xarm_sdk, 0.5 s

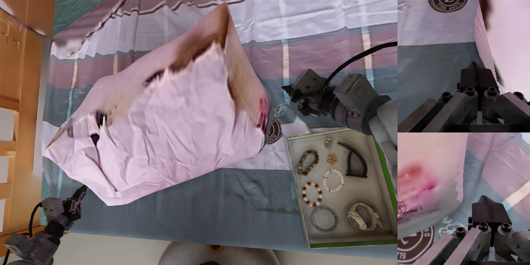R 656 -244 70, 45 59 -67, 79 -61 0, 0. L 355 377 64, 74 -1 -67, -1 -100 0, 0. Camera 457 -201 703, 12 29 -95, 4 -96 -28
right.set_servo_cartesian([655.9, -243.7, 69.6, -179.8, -47.8, 52.3])
right.set_gripper_position(0)
left.set_servo_cartesian([355.1, 377.5, 64.1, -179.9, -48.0, -0.6])
left.set_gripper_position(0)

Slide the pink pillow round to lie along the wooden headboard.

right.set_servo_cartesian([646.0, -210.4, 50.7, -179.9, -47.8, 52.4])
left.set_servo_cartesian([385.5, 358.0, 49.5, -180.1, -48.0, -5.5])
